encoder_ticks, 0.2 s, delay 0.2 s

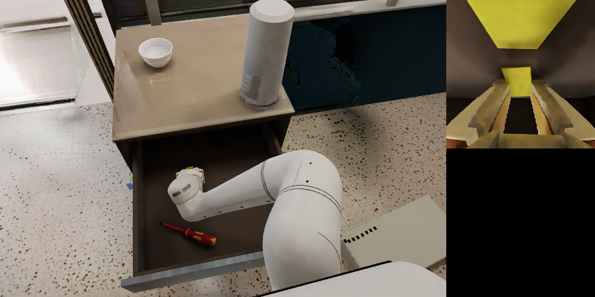R joints 24 26 32 111 -82 49 -65, 658 54 -197, 70 -3 -71, 5 100 0, 28. Camera 152 48 669, 56 -13 -82, -23 -97 0
2320,2339,2408,3309,1120,2604,1308,28

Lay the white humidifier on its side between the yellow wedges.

2319,2340,2410,3310,1114,2603,1311,95
